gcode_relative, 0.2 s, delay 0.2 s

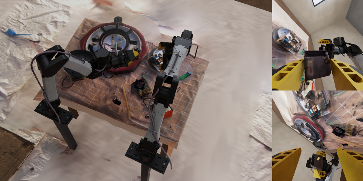R 460 -134 208, 14 64 -75, -78 -40 -48, 87. L 397 -15 225, 75 -66 0, -26 -30 92, 58. Camera -401 -417 1281, 48 24 -84, 45 -90 0

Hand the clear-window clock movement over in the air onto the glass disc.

T1 G91 G1 X-7.5 Y21.1 Z4.3 A3.5 B3.1 C-0.5 S87.5
T2 G91 G1 X0.6 Y0.8 Z1.4 A-0.8 B-0.3 C-0.2 S17.8
